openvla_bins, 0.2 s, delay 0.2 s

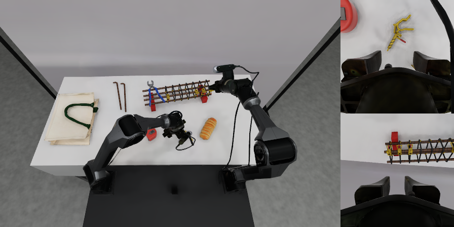R 237 -135 871, -9 -15 99, -99 11 -7, 24. L 19 100 1032, -5 27 96, 81 -55 20, 57. Camera 1003, 1 -51 -86

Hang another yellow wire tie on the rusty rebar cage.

128 128 128 128 128 128 65 131 128 128 128 120 100 148
